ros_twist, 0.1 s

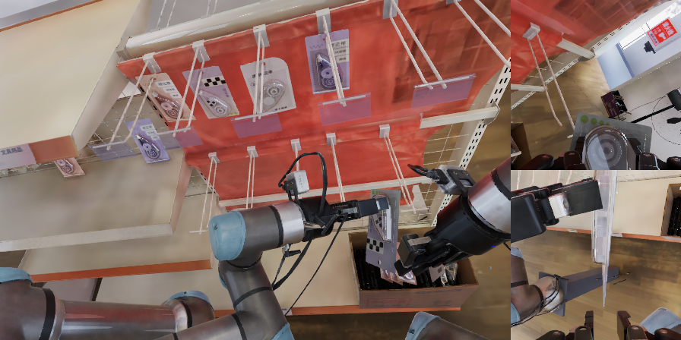R 176 -124 914, -11 50 -86, 11 -85 -51, 26. L 300 -91 916, 31 -86 -42, -38 -51 77, 45. Camera -1 -4 1478, 59 21 -78, 1 -97 -26

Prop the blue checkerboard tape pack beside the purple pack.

right_twist: {linear: {x: 0.015, y: 0.006, z: -0.009}, angular: {x: 0.00, y: 0.00, z: 0.00}}
right_gripper: {position: 0.026}
left_twist: {linear: {x: 0.000, y: 0.000, z: 0.000}, angular: {x: 0.00, y: 0.00, z: 0.00}}
left_gripper: {position: 0.026}
